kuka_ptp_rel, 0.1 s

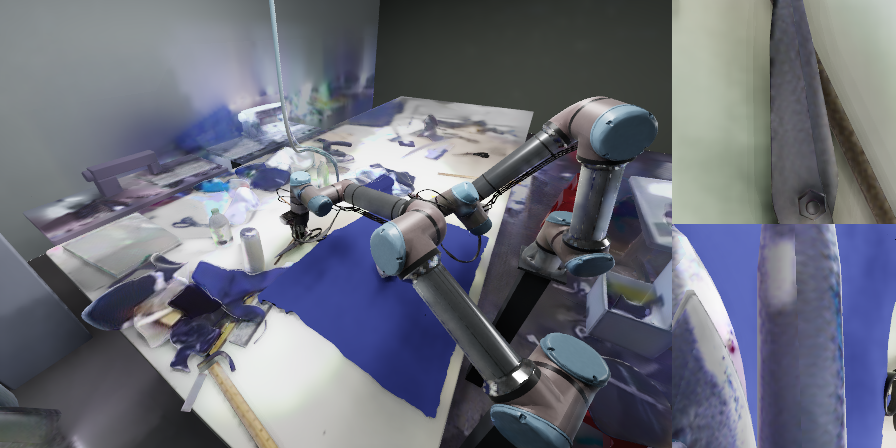R joints 113 -73 125 -186 -99 100, 534 23 145, 69 12 -71, 70 13 70, 24. L joints 71 -26 36 -106 -87 84, 896 155 29, 11 0 -99, 97 -20 11, 26. Camera 250 837 779, 45 -68 -58, -83 -55 0

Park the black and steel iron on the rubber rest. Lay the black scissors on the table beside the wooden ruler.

R: PTP_REL {A1 -3.44, A2 -2.23, A3 2.46, A4 -0.40, A5 2.44, A6 -2.42}
R: GRIP(0.3)
L: PTP_REL {A1 -0.19, A2 -0.59, A3 -1.12, A4 1.27, A5 0.44, A6 -2.25}
L: GRIP(0.0)
